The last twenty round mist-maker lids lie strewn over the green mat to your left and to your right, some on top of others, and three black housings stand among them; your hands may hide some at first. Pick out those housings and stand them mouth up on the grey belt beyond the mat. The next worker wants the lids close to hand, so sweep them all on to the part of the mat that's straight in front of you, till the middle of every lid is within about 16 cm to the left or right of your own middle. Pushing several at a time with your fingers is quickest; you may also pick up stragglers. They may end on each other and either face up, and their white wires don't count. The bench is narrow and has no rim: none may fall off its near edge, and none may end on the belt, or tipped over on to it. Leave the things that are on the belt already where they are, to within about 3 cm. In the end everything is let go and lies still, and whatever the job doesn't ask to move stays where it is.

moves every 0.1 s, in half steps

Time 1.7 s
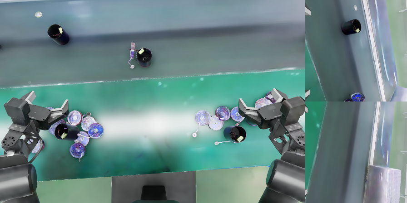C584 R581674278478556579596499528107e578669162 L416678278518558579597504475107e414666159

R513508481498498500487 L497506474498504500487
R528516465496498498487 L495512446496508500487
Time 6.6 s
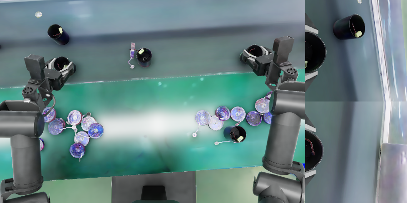C584 R597704323485567573598500521061e590666202 L412703312517562576598500478061e405667188

R500522506 L504524506
R498508500 L504508502
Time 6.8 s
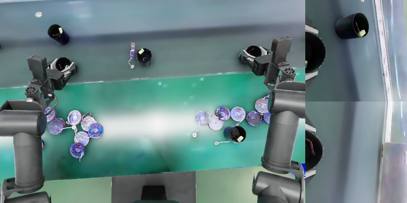C584 R597706323485567572598500521061e589666203 L413706312517563576598500478061e406667188

L502498502
hold
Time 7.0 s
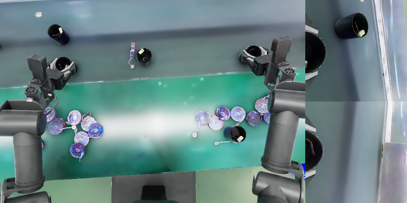C584 R597706323485567572598500520061e589666203 L413705312517563576598500478061e406667188

hold
hold
R500500502502500500534 L502500500500500502524
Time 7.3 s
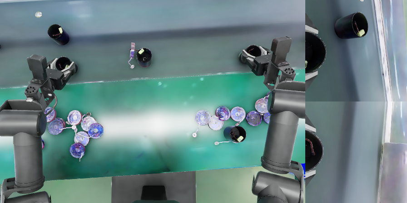C584 R597705323485567573598500521063e589666203 L413705312517563576598500478062e406667188

R500500502500500500534 L502500500500500502524
R502502498498500500529 L502498500500500500520
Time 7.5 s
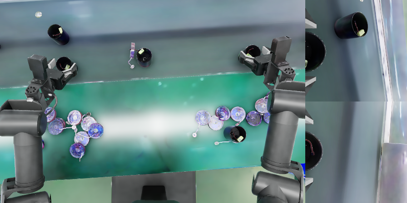C584 R597705324485567573598500521083e589666203 L413705312517563576598500478078e406667188

R502502498500500500511 L500500500500500500506
hold
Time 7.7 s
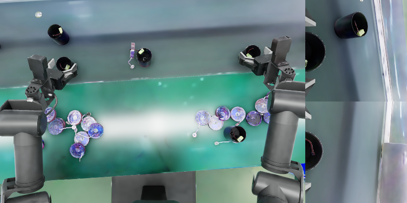C584 R597705324485567573598500521094e589666203 L413705312517563576598500478083e406667188

hold
hold
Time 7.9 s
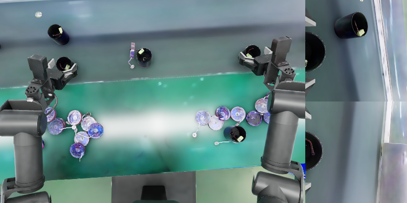C584 R597705324485567573598500521094e589666202 L413705312517563576598500478083e406667188

hold
R503480486 L497480486
R507458470 L495462474
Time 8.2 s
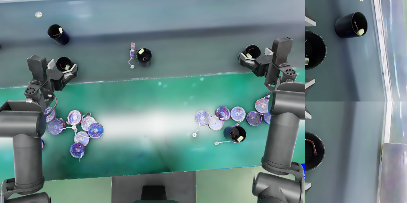C584 R597703321485567573598500521094e590666201 L413703310517563576598500478083e405667187

R511424445 L486430451
R512404425 L479410433498500502500
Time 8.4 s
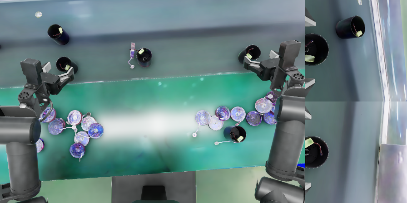C584 R598695315484567572598501521094e592665196 L412696305517563575598500478083e403666184

R501422396502494500500 L458430412482510509500
R484454375502490500500 L441460399467520514500
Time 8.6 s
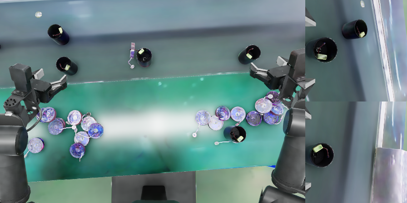C584 R597687304482566573597500523094e594665188 L408690295520570568596500472083e397661180

R475490355498488498500 L421492396455530524500
R469500353498486498500 L421514398451540528500
